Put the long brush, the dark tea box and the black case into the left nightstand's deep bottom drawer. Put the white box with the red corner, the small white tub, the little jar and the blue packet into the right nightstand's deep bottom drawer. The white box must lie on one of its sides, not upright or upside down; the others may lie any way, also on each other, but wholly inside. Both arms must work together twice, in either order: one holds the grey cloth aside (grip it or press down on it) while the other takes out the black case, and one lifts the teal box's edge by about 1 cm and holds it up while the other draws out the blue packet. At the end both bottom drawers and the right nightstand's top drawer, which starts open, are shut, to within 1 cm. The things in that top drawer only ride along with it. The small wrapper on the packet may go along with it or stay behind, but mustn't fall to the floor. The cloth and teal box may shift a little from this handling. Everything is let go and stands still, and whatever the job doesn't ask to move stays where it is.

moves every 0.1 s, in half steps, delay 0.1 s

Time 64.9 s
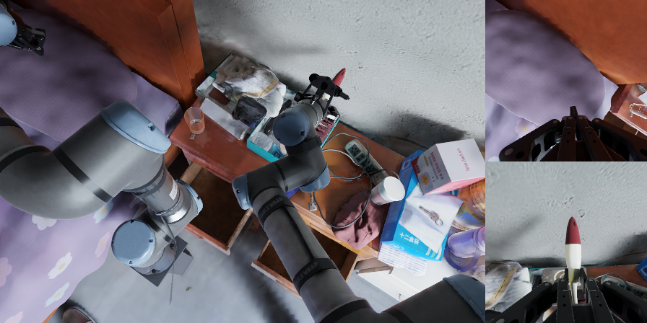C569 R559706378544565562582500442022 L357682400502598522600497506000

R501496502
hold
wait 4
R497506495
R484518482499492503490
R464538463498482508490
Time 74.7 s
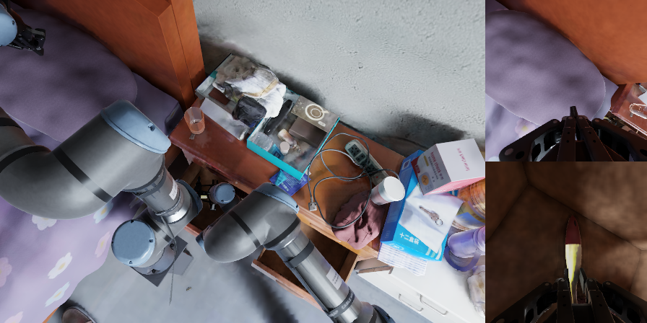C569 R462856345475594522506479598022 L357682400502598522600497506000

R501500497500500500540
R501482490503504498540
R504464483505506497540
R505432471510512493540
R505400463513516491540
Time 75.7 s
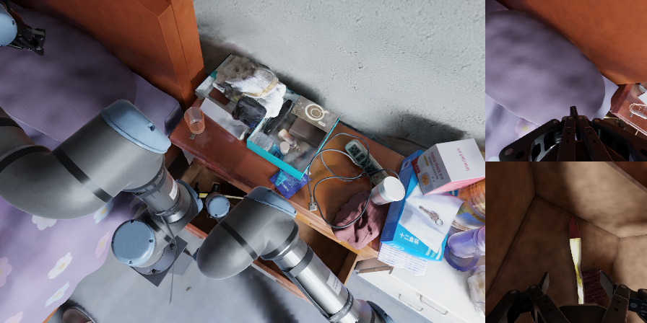C569 R466838336485593533516470594087 L357682400502598522600497506000

R542364440521524496500
R551352431524526496500
R563342428528526499500
R550376444522520500500
R556374442523520502500
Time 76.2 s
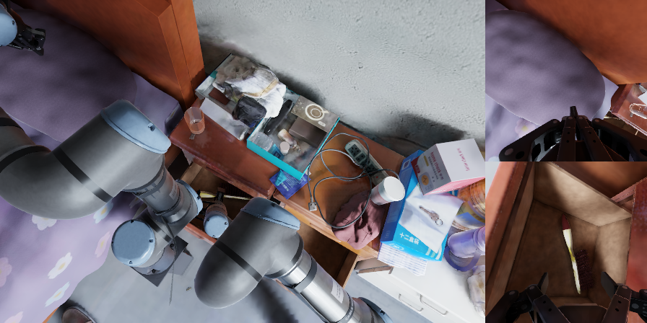C569 R474817326493589545527459587088 L357682400502598522600497506000

R563370450523518502500
R574356452524520504500
R583342466524520504500
R564374478517514504500
R569370489515514505500
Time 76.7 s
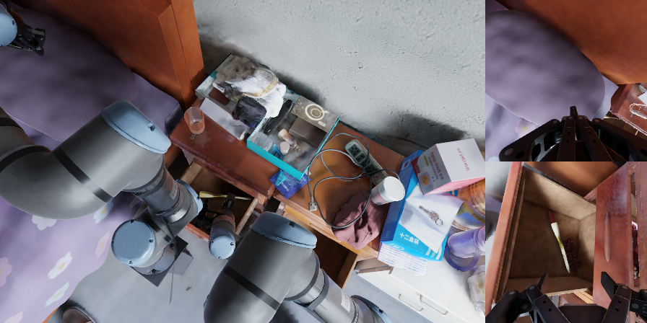C569 R484798319497583555536449578088 L357682400502598522600497506000

R573368505510512505500
R581356519508510505500
R589346535505508504500
R570380531504506502500
R574378538
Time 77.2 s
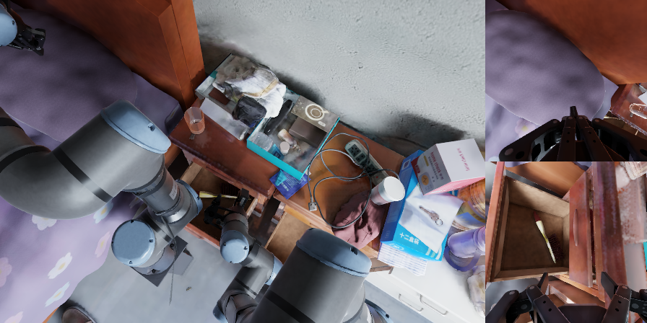C569 R495777320500580560541446573088 L357682400502598522600497506000

R579376537499502503500
R588364541
R600354537
R578384528
R583380522499502503500
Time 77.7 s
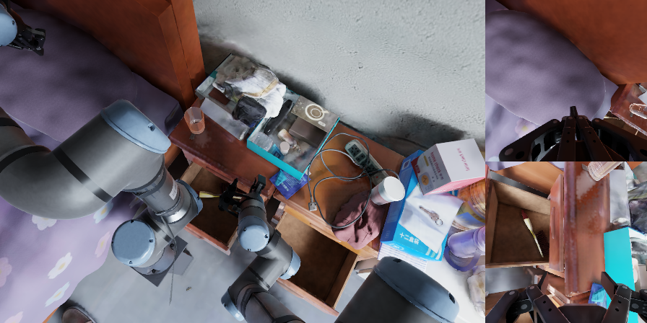C569 R508759326500580560543446572088 L357682400502598522600497506000

R559414514
R541438509
R522462505
R509478503
R504488502
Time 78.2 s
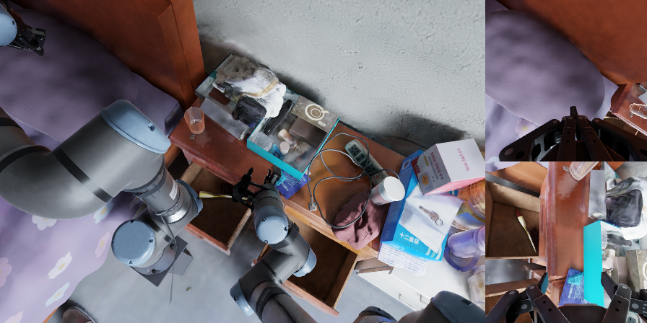C569 R517747328501581559544446572088 L357682400502598522600497506000

R500492500
R498494501
R497494499
R497496499
R497496499
R497496499
R497496499
R497496499
R497496499
R498496501
hold
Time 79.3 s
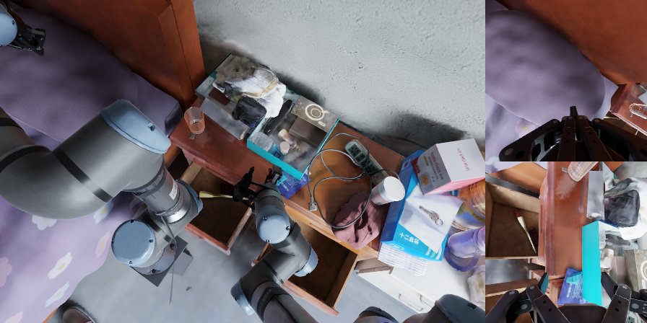C569 R517746328500580559544447572088 L357682400502598522600497506000

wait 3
R504498514
R515490550498502497500
R536480603496506493500
R569472662492510488500
R609464713490512485500
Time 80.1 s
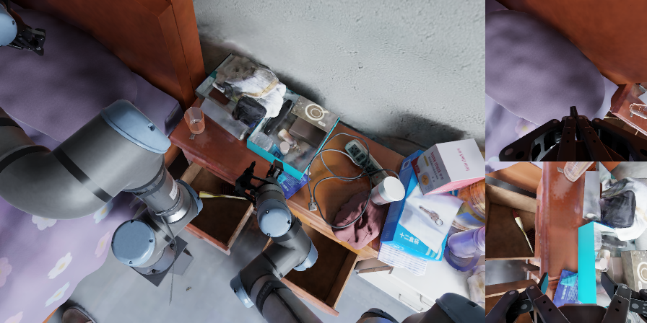C569 R519744334501581559544447572088 L357682400502598522600497506000

R597472680492510488500
R633470698490512488500
R664470701490512488500
R638476658492510491500
R659476657492510491500
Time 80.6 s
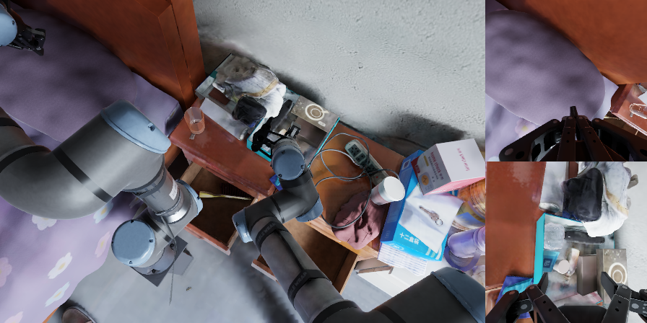C569 R535739363510583555545447572088 L357682400502598522600497506000

R659480638492510491500
R639484612493508493500
R603490578494506494500
R565496546
R534500523
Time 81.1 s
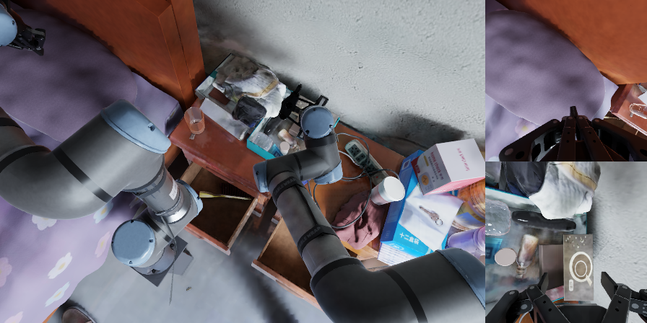C569 R556736382516584552546447571088 L357682400502598522600497506000

R517504511
R508504505
R504506502
R501506502
R500506500
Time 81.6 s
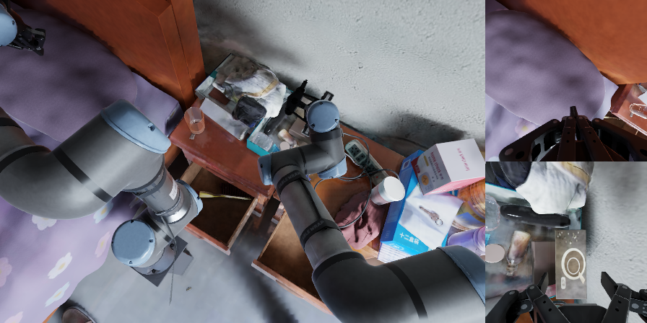C569 R560735384517584551546448572088 L357682400502598522600497506000

R500504500
R500504500
R500504500
R500504500
R500504500
R500504500
R500504500
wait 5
R503526515
R511576543
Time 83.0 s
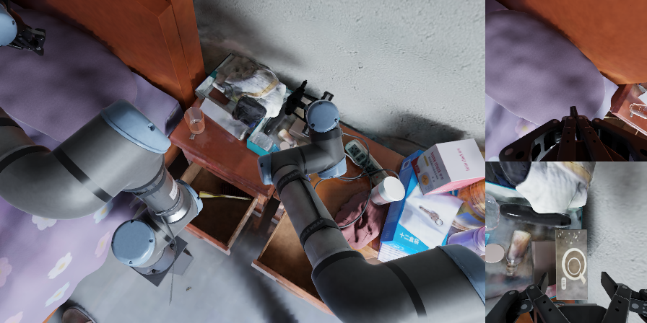C569 R560736385517585551546448572088 L357682400502598522600497506000

R515602557
R514590551
R511566536
R506538520
R504518509
